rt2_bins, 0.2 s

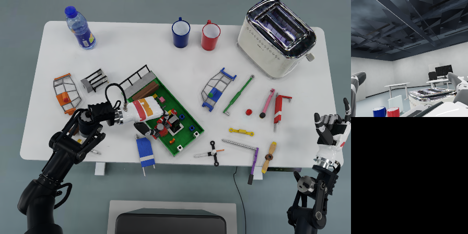R 463 -467 256, 78 35 52, 48 -86 -15, 105, tips -6 68 201, -8 195 210, -16 119 145, -37 123 145, -55 128 144. L 415 51 134, -32 -40 -86, 67 -74 9, 21, tips -16 123 184, -11 172 184, 1 134 131, 21 141 129, 39 150 128. Camera 182 -12 1023, 29 1 -96, 4 -100 0

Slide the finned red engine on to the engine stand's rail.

0 128 128 128 128 128 128 2 128 128 128 128 128 128 128 128 128 128 128 128 128 128 128 131 126 127 128 127 126 255 128 128 128 128 128 128 128 128 128 128 128 128 128 128 128
